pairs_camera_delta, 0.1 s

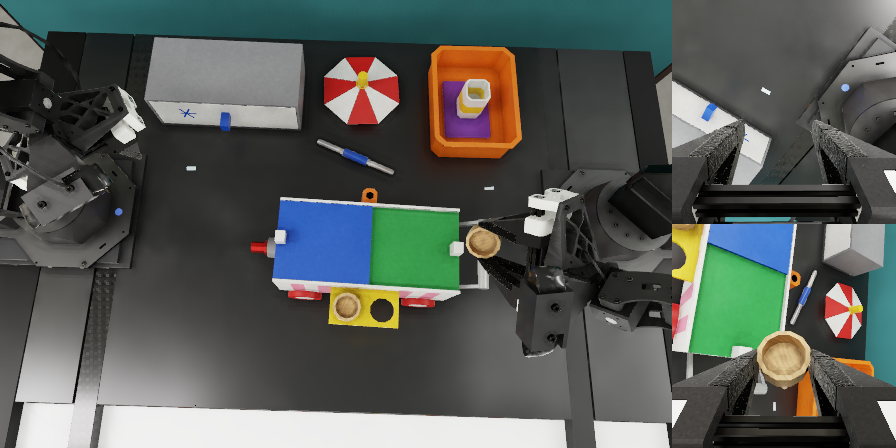R 181 22 558, -60 -25 76, -5 -94 -35, 38. L -281 -76 595, 17 26 95, -87 49 2, 52. Camera 791, 1 -26 -97

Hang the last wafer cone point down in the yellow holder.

R: position x=-32 y=+18 z=-22 rotation rx=-4.8 ry=-5.4 rz=+9.1 grip=-38 | L: position x=+0 y=+0 z=+0 grip=+1
